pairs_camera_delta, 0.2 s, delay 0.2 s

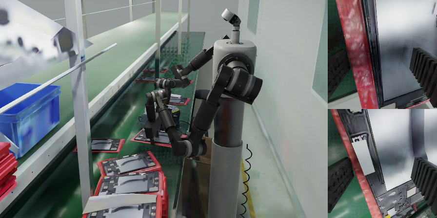R -23 128 1996, -19 98 1, -44 -8 -89, 63. L -51 175 1865, 10 82 56, 32 -56 76, 64. Camera 930, 0 -94 -34

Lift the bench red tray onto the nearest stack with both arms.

R: position x=-16 y=-5 z=-23 rotation rx=-2.9 ry=-0.9 rz=+0.8 grip=-2 | L: position x=-8 y=-1 z=-22 rotation rx=+0.2 ry=-3.0 rz=-0.7 grip=-3
